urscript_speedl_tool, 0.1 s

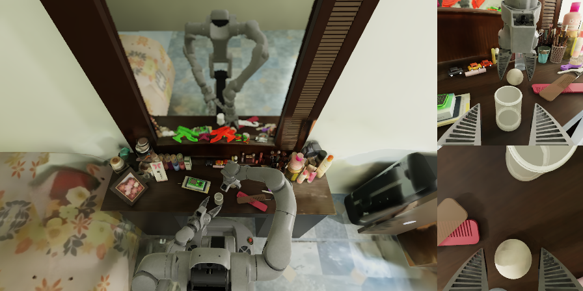R 68 1437 645, 10 98 18, -84 -2 55, 89. L -56 1384 497, 49 44 75, 84 0 -54, 84. Camera 1468, -2 83 56, 100 2 0

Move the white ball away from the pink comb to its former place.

speedl(in_tool([0.003, -0.002, 0.000, 0.00, 0.00, 0.00]), a=5) # right
rq_move(150) # right
speedl(in_tool([0.000, 0.000, 0.000, 0.00, 0.00, 0.00]), a=5) # left
rq_move(76) # left
